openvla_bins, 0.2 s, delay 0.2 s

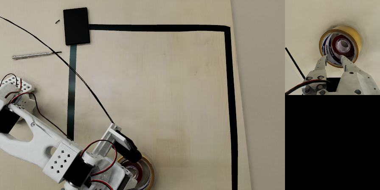R -27 164 452, 35 35 87, -77 -42 47, 21. Camera 559, 0 -14 -99

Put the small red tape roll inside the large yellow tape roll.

122 124 128 128 128 128 87
